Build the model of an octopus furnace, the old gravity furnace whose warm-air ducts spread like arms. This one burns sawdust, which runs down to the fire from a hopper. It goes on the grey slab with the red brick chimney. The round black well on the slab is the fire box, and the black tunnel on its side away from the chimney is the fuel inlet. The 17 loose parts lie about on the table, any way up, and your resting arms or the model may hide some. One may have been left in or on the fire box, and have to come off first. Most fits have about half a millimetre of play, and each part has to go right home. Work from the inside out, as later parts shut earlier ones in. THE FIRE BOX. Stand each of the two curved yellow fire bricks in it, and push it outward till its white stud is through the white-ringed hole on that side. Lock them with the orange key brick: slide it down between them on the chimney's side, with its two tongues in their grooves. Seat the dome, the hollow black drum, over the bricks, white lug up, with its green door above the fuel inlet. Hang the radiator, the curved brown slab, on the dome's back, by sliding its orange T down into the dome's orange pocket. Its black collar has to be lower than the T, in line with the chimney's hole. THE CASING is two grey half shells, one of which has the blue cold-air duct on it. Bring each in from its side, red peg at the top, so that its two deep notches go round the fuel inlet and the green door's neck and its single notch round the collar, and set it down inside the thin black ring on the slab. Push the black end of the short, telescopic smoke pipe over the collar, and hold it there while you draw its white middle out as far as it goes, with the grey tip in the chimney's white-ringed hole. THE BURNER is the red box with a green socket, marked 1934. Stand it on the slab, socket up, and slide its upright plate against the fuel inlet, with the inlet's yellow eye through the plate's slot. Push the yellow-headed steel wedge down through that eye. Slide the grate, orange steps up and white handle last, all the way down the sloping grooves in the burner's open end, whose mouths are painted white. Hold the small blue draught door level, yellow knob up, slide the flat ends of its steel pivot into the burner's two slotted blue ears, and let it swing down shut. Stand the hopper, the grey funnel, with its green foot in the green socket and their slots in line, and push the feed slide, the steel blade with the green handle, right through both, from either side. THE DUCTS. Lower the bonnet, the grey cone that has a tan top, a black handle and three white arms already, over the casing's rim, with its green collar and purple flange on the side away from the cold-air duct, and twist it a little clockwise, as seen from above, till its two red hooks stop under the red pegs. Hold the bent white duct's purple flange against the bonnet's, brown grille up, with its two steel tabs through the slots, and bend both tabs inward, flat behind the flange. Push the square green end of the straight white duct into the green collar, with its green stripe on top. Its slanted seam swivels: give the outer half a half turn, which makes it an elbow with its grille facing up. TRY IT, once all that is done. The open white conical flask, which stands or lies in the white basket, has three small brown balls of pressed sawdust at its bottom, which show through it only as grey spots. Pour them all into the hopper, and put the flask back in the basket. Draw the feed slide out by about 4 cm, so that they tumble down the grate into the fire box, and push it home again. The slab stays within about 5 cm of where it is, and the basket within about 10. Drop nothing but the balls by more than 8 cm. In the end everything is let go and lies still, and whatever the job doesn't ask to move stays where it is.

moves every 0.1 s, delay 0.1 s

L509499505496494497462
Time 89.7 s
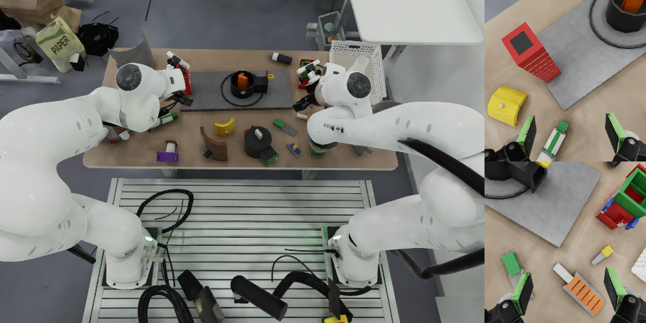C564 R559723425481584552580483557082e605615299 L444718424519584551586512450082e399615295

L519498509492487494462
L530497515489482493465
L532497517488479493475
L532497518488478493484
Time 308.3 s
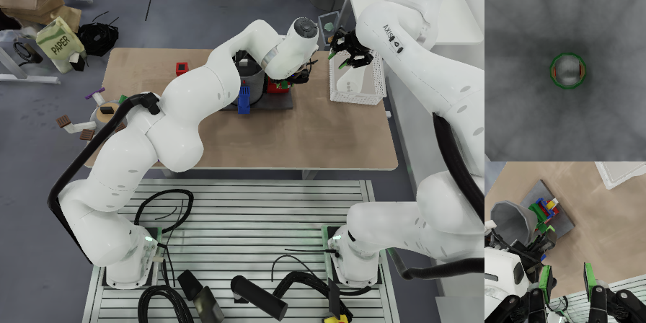C564 R575678427471593523578537449038e604615292 L542724441500596527600500503046e452651344

L486479476499496498500
L472477474499493497500
L453476475498489495500
L446476475497486494500
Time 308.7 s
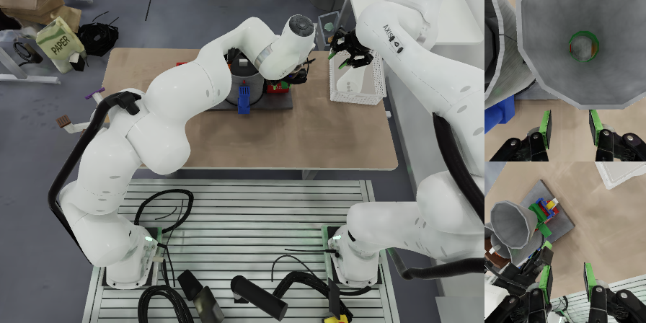C564 R575678427471593523578537449038e604615292 L536715432501597526599497510046e445639338

L444478476497486494500
L448480478498487494500
L448481477497487494500
L445479477497486494500
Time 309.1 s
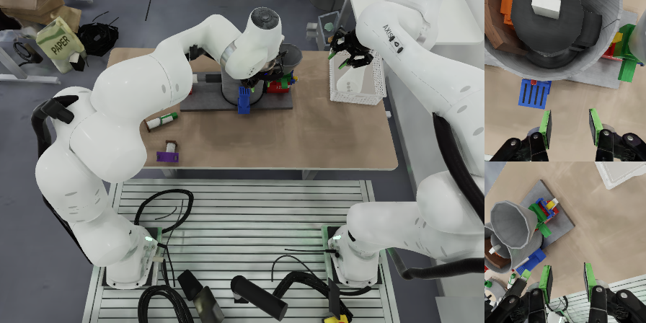C564 R575678427471593523578537449038e604615292 L511704421505597522594488533046e423622324

L440480479496485494500
L439483479496485494500
L437490483496485494500
L436493486496485494500
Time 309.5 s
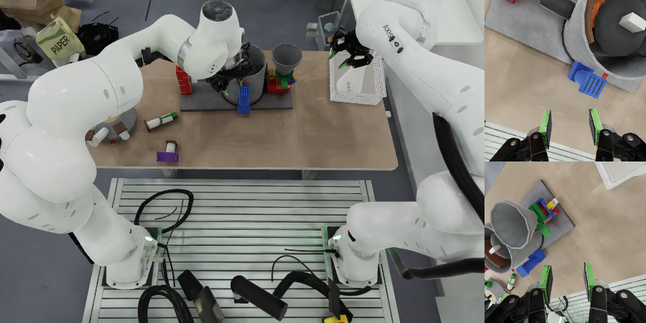C564 R575678427471593523578537449038e604615292 L489697414508598519584483552046e407616312

L436498488496486494500
L436501491496486495500
L436502491495485495500
L436501491495485495500
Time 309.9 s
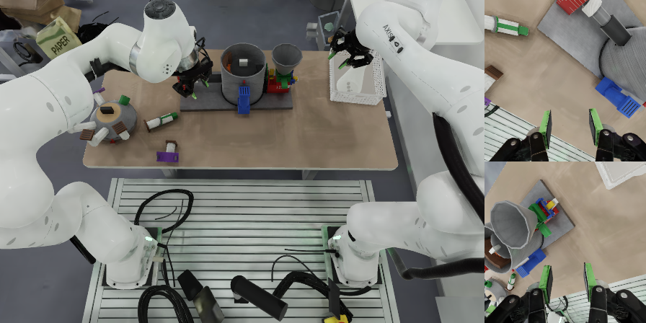C564 R575678427471593523578537449038e604615292 L462696410512598515569481570046e391616299

L436500492495486495500
L436500491495486496500
L437501491495485496500
L436501492495485496500
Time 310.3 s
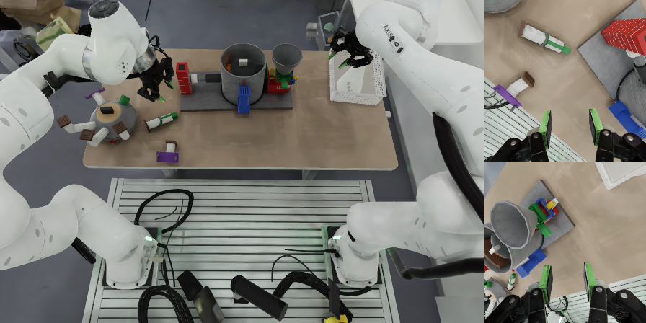C564 R575678427471593523578537449038e604615292 L435696406516598511550482585046e382618288

L436504494495486496500
L436506497494486496500
L438512503494485496500
L440516507494485496500
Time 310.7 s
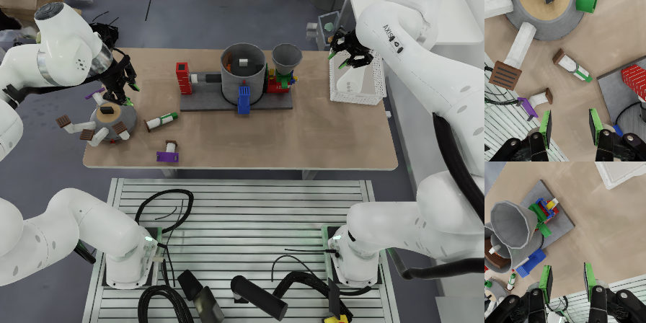C564 R575678427471593523578537449038e604615292 L408698404520598508529486595046e380620281

L443523514493486497500
L445526518493486497500
L447529521493486497500
L448531520494486497500
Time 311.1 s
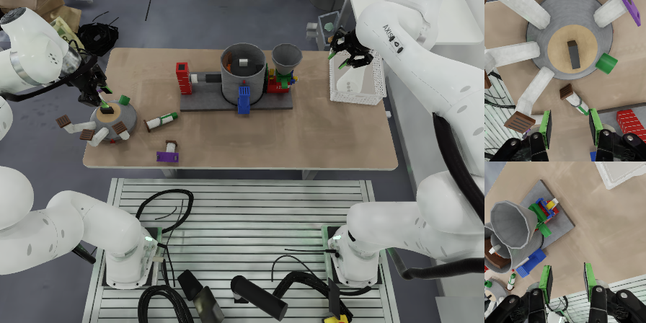C564 R575678427471593523578537449038e604615292 L383707409524597504506495600046e383618290

L470530513496492498500
L491528507498497499500
L505515502
L500505500
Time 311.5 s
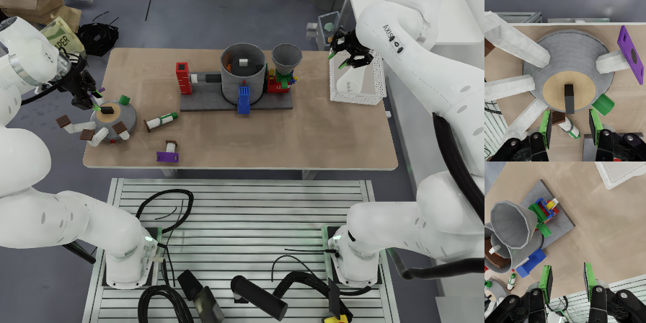C564 R575678427471593523578537449038e604615292 L373719413525597501495500600046e386616303

L499498499
hold
hold
hold
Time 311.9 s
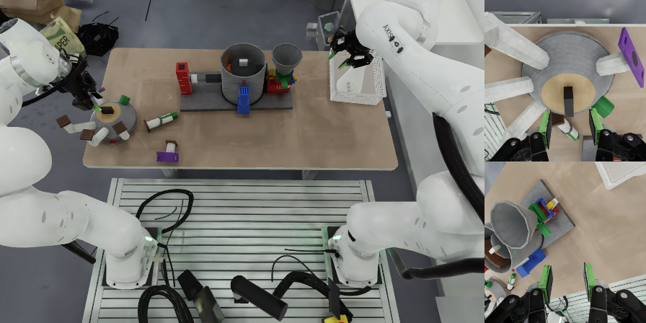C564 R575678427471593523578537449038e604615292 L372719413526597501495500600046e386616303

L503508499
L506516499
L507521501
L506521503
L504516502
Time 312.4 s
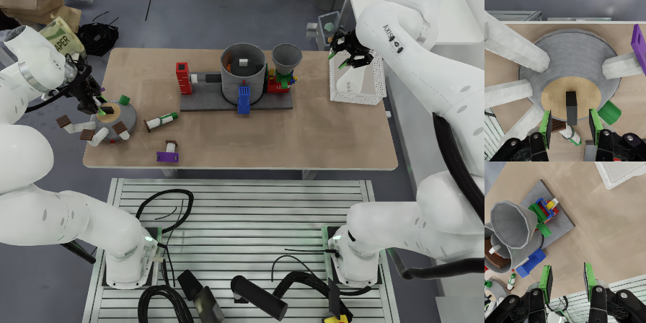C564 R575678427471593523578537449038e604615292 L374725412526597501495500600046e387616305

L504513501
L502507501
L501504501
L500502502501500499460
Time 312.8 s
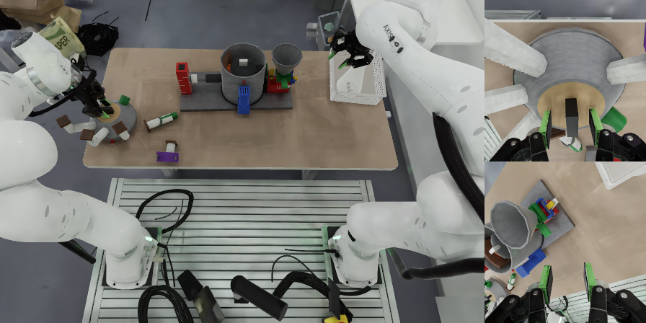C564 R575678427471593523578537449038e604615292 L376730413526597501495500600046e388616307

L500502501501500499460
L500502501500500500460
L501501501500500500467
L500501501500500500477
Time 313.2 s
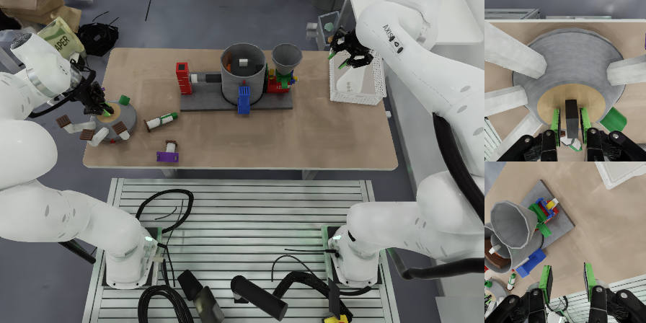C564 R575678427471593523578537449038e604615292 L376730413527596502495499600020e388616307

L500501500500500500485
L500501500500500500485
L500495500500500500485
L500489500
L505479502
L510470503
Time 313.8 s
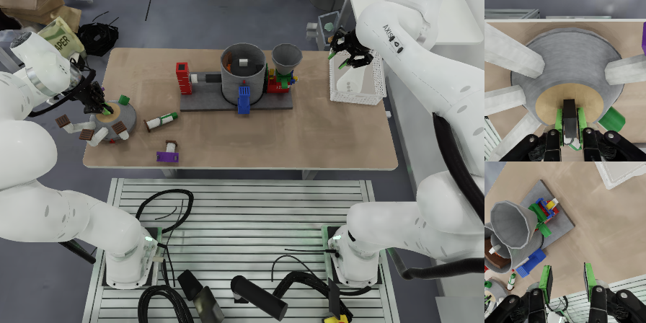C564 R575678427471593523578537449038e604615292 L376728413527596502495499600016e387616306

L520466505500499500490
L525465506500498501490
L534459509500498501490
L538454511500498500490
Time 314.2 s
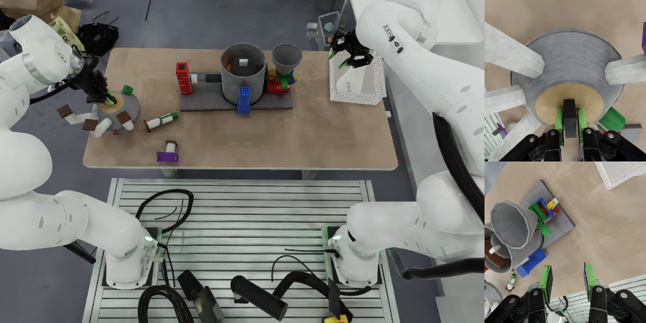C564 R575678427471593523578537449038e604615292 L385715416526596502494499600016e387616302

L541451512500497500490
L542452512
L547457512500498500490
L549461513500497499490
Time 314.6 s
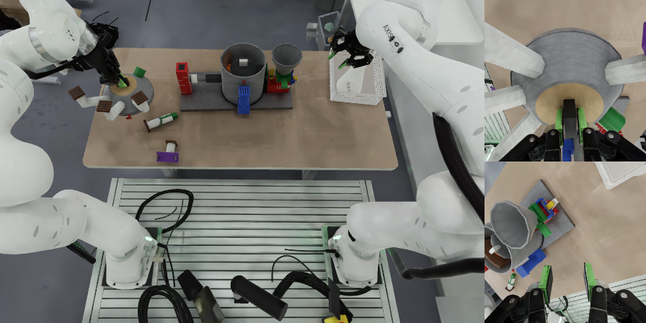C564 R575678427471593523578537449038e604615292 L402697421526597503491499600016e389616301

L553470516500497500490
L555474517500497500490
L558479518
L557481517500498500490
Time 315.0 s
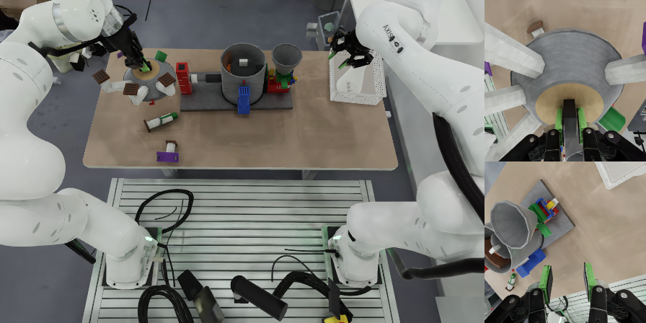C564 R575678427471593523578537449038e604615292 L424686428526596504487499599016e394615306

L557483517500497500490
L558482518
L558481518500497499490
L557482518500497500490
